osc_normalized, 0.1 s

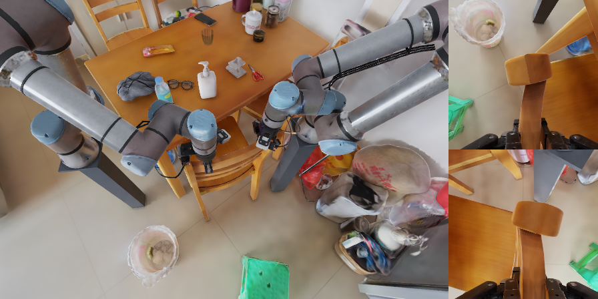R -88 -257 87, 7 5 -100, -85 -51 -9, 25. L -157 -27 86, 10 0 -99, 99 8 10, 25. Camera -532 -44 855, 49 -6 -87, -12 -99 0

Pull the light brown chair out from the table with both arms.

[-0.043, -0.009, -0.001, -0.001, 0.001, -0.004, 1.00, -0.041, -0.008, 0.000, 0.000, 0.000, 0.000, 1.00]
